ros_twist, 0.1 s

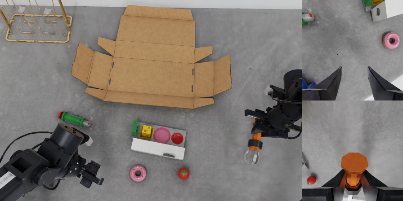R 295 -316 78, -6 27 -96, -20 -95 -25, 22. L 194 158 82, 24 -28 -93, -50 -86 13, 45. Camera 1 -3 853, 45 -1 -89, 1 -100 1

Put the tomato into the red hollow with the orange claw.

right_twist: {linear: {x: -0.041, y: 0.059, z: 0.019}, angular: {x: 0.24, y: -0.40, z: 0.49}}
right_gripper: {position: 0.000}
left_twist: {linear: {x: -0.032, y: -0.126, z: 0.022}, angular: {x: -0.26, y: -0.48, z: -0.42}}
left_gripper: {position: 0.046}
